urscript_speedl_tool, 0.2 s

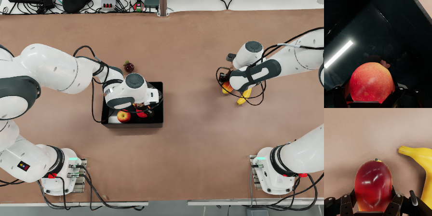R 376 1018 511, 1 100 0, 97 -1 -23, 64. L -112 1006 348, 0 100 0, 77 0 -64, 79. Camera 1040, -1 94 34, 100 1 0

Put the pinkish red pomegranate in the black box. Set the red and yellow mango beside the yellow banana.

speedl(in_tool([-0.009, 0.005, -0.005, 0.00, 0.00, 0.00]), a=5) # right
rq_move(0) # right
speedl(in_tool([-0.004, -0.003, 0.004, 0.00, 0.00, 0.00]), a=5) # left
rq_move(0) # left
